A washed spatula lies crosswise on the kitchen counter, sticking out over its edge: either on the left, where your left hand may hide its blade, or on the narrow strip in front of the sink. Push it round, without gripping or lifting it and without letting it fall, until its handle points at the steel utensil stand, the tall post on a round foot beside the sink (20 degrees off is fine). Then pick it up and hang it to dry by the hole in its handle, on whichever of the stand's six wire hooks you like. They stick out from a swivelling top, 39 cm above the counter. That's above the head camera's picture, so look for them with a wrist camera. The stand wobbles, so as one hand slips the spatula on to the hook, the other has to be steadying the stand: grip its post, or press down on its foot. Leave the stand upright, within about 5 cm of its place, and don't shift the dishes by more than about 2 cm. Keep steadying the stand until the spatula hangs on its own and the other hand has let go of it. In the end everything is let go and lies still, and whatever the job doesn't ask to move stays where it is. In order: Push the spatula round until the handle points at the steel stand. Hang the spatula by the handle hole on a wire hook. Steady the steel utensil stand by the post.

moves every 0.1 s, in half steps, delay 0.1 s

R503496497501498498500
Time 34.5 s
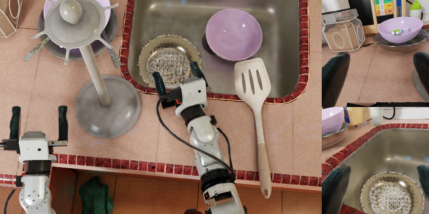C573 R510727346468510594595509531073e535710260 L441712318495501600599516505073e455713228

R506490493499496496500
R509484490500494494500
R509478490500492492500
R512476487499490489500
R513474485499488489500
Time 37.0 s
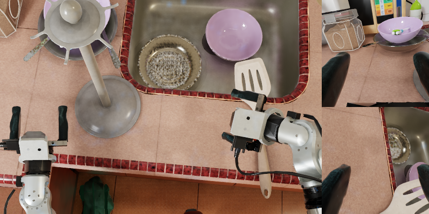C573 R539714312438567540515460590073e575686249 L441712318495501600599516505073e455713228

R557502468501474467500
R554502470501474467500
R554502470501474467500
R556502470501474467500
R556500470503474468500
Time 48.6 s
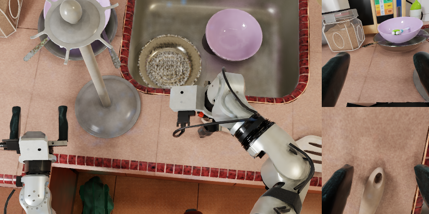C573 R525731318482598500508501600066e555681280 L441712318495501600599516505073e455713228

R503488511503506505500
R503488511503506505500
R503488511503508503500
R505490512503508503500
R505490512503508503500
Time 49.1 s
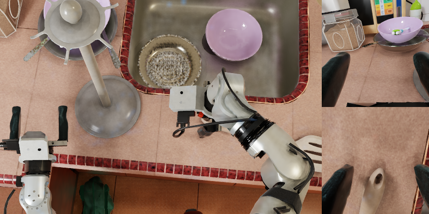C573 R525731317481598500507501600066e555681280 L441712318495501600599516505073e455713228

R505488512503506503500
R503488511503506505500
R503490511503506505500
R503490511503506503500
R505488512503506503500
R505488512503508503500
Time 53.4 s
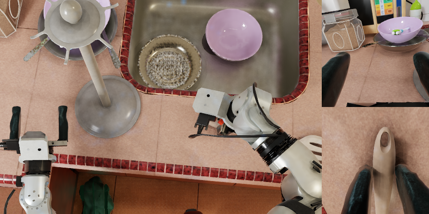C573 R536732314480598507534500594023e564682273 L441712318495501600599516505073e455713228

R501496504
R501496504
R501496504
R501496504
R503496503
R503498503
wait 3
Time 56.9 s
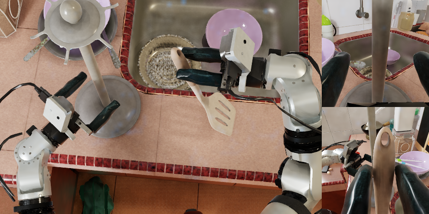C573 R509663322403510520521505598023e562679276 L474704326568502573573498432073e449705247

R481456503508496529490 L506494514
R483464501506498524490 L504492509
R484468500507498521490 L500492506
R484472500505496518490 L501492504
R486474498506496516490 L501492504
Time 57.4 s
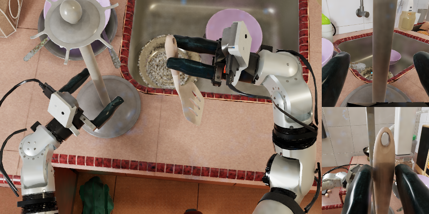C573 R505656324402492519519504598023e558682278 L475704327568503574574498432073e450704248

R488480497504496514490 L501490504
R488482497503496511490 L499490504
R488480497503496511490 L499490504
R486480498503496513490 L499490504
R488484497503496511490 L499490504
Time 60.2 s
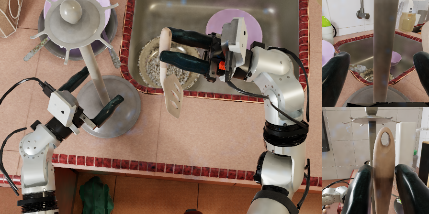C573 R503652324404481518517504598023e555683279 L475703328568502574574499432073e450704249

hold
hold
hold
hold
R497498497500502500490 L499500502499500502489
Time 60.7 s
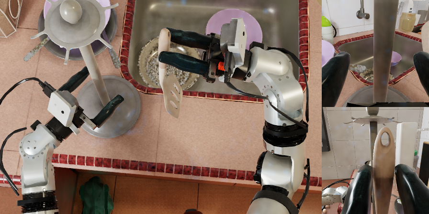C573 R503652324404480517517503598023e555684279 L475703328568502574574499432073e450704249

R492494492500506500490 L501500502501500502489
R489492487500510500490 L501500502501500502479
R488488484500514500490 L499500502501500502484
R486486482500514500490 L502500501499500502479
R486486482498514499490 L502500501499500502486
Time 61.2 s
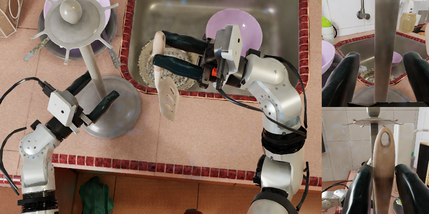C573 R500650321405481525525503597023e555686278 L475703328567501574574499433043e450704249

R488488482498514499490 L502500501499500502483
R488490484499516498490 L502500501499500502489
R490492485499516498490 L502500499499500502483
R489492487498514499490 L502500499499500502488
R489494487498514499490 L502502499499502502478
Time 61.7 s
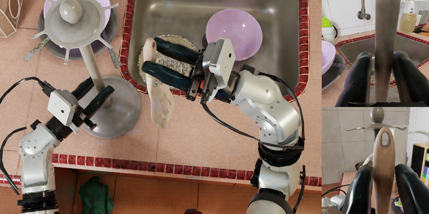C573 R497647317408481535535503594023e553687278 L475703328567501574574499433019e450704249

R489494489498514499490 L500502500499500502482
R489494489501514498490 L500502500499500502482
R488494490500514500490 L500502500499500502482
R490496493498514499490
R489496495498514499490
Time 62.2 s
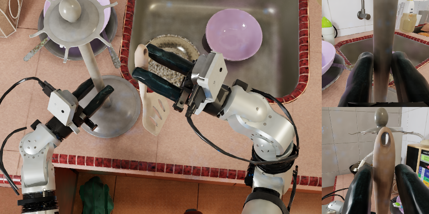C573 R494645314412481544544503590023e550688279 L475703328567501574574499433019e450704249

R488498497498514499490
R488500499498514499490
R487502501499514498490
R485502500499514498490
R484504500499514498490
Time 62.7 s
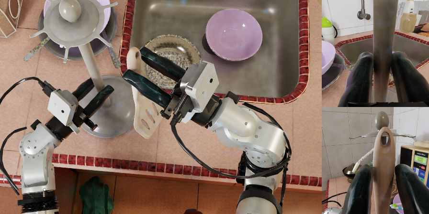C573 R491644313417481552553503585023e546689281 L475703328567501574574499433019e450704249

R484504500498514499490
R485504500498514499490
R487504501497514497490
R489506501497510497490
R489506503497508497490
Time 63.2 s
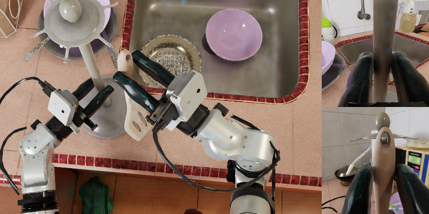C573 R489643312422481560560503580023e542688282 L475703328567501574574499433019e450704249

R493508504
R496506505
R498506506
R498506506
R498506506
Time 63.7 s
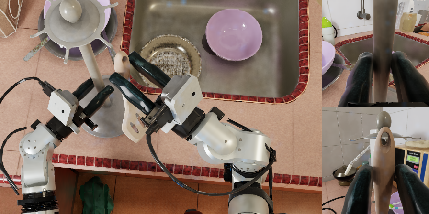C573 R488644311423482561562503579023e541688283 L475703328567502574574499433019e450704249

R498506506
R498506506
R498506506
R498506506
R498504506
R498504506
R500504506
R500504506
R500504506
R500504506
R500504506
R500504506
R500504506
R500504506
R500504506
R500504506
R500504506
R501504504
R501502504
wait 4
R498502508
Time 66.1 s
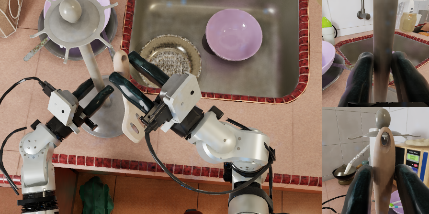C573 R488644312423482561562503578023e541688283 L475703328567502574574499433019e450704249

R494502513
R494502513
R493500509
R492498506
R492498508
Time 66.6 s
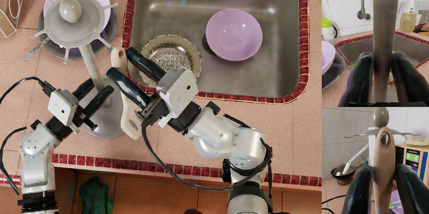C573 R486645314423483562562503578023e540688283 L475703328567502574574499433019e450704249

R490496507
R489496509
R487496509
R487496509
R492496506
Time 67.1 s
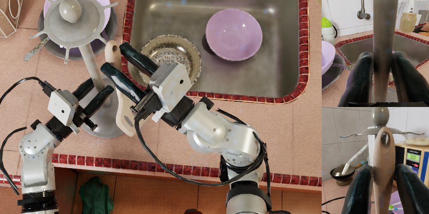C573 R484645316423483562562503578023e539688283 L475703328567502574574499433019e450704249

R492494506
R490492506
R493492504
R496494501
R499494498
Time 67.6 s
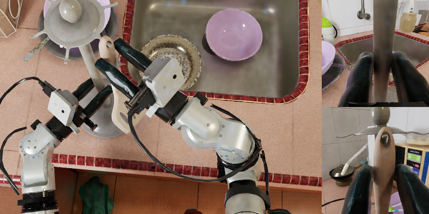C573 R482645318423484562562503578023e538688283 L475703328567502574574499433019e450704249

R501494498
R501494498
R501494498
R501494498
R501494498
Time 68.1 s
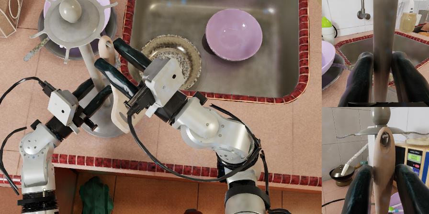C573 R482645318423483562562503578023e538688283 L475703328567502574574499433019e450704249

R501496498
R501494498
R501494498
R501496498
R501496498
R501496498
R501496498
R501496498
R501496498
R501496498
R501496498
R501496498
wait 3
R501502498
R500508500
R500508500500500500517
R499508502500500500517
R500504500500500500514
R499508502
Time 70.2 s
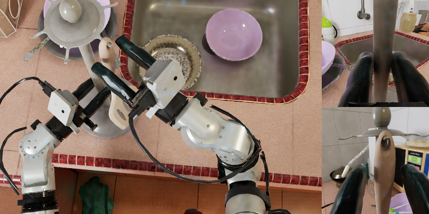C573 R482645317423481561562503578039e538688283 L475703328567502574574499433019e450704249

R499508502
R499508502
R498508501
R505510495499500498508
R513510491499500498508
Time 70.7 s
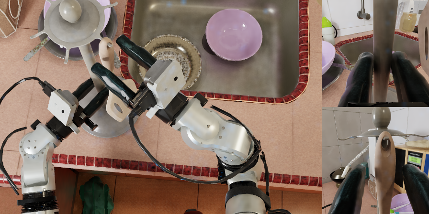C573 R482645317423481561562503579043e539689282 L475703328567502574574499433019e450704249

R523512484499498498516
R528514481499498498512
R520512487499498498506
R519512491499494498508
R518514495497492497508
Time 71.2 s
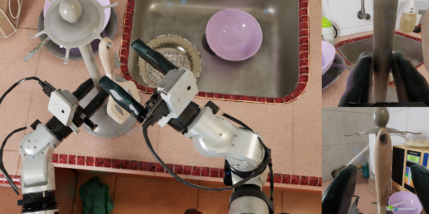C573 R487646314423480560561503579061e542690281 L475703328567502574574499433019e450704249

R521516493497492497500
R517512492498492499505
R516512494499492498505
R514510496499492498500
R513510497498494499500
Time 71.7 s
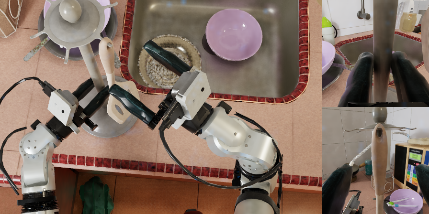C573 R491647313419481556557502582069e546692279 L475703328567502574574499433019e450704249

R513512499496494499500
R508510500
R505508504
R501508502
R501510502
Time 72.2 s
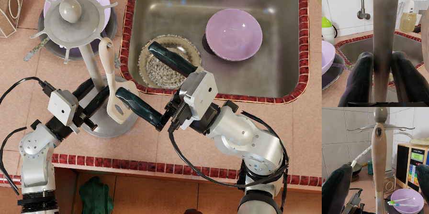C573 R493647312418481554554502584070e548692278 L475703328567502574574499433019e450704249

R501510502
R501508502
R501508502
R501508502
R501508502
R501508502
R501508502
R501508502
R501508502
R499508502
R499510502
R499510502
R499508502
R499508502
R499510502
R499510502
R499508502
R499508502
R499510502
R499510502
R499508502
R499508502 L500500500500500500517
R499508502 L500500500500500500517
R499510502 L500500500500500500514
R499508502
R499508502
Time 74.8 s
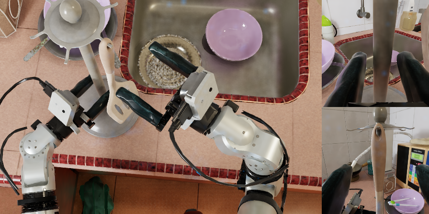C573 R493647312418481554554503584070e548692278 L475703328567503574574499433034e449704248

R499508502
R499508502
R499508502 L489498489
R499508502 L479498478
R499510502 L468494466
R499508502 L466492459
R499508502 L462492456
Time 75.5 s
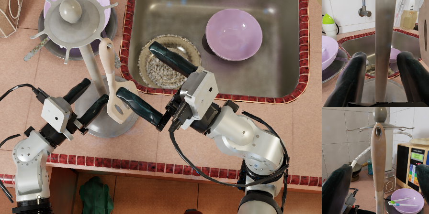C573 R493648312418481554554503584070e548692278 L470704323566503575575499434034e447705244

R499508502 L466490459
R499508502 L475490472
R499508502 L480492476503500497525
R499508502 L479496478502500499525
R499508502 L479496478501500498515
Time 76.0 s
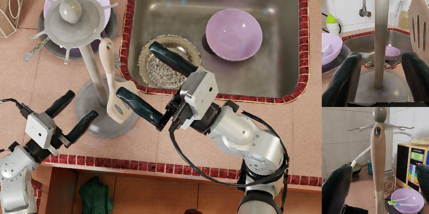C573 R493648312418481554554503584070e548692278 L464704316567502574574499433057e444706238

R499508502 L482494482
R499508502 L485494486
R499508502 L485498486500500500514
R499508502 L485498486500500500514
R499508502 L485498486500500500508
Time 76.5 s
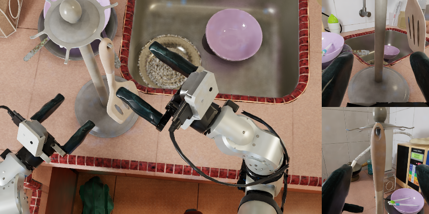C573 R493648312418481554554503584070e548692278 L461703313567502574574500433071e443706236

R499508502 L487498488
R499506502 L490500491
R499504502 L493500494
L495500496
L495498496
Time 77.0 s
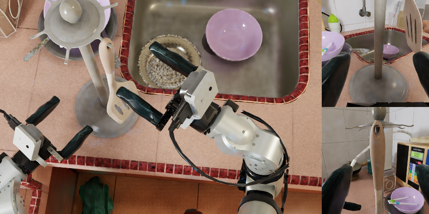C573 R493648313418482554554503584070e548692278 L460703312567502574574500433072e442706234

L494498498
L494498498
L496500499
L494500498
L494500498
L494500498
L494500498
L494500498
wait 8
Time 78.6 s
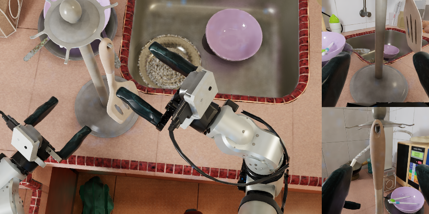C573 R493648313418482554554503584070e548692278 L460703312567502574574500433072e442706234

hold
hold
hold
hold
hold
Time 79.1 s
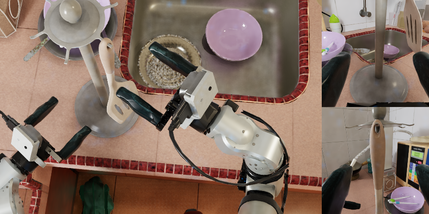C573 R493648313418482554554503584070e548692278 L460703312567502574574499433072e442706234

hold
hold
hold
hold
hold
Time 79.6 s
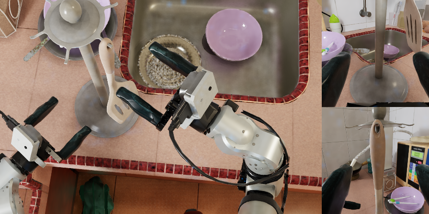C573 R493648313418482554554503584070e548692278 L460703312567502574574499433072e442706234

done
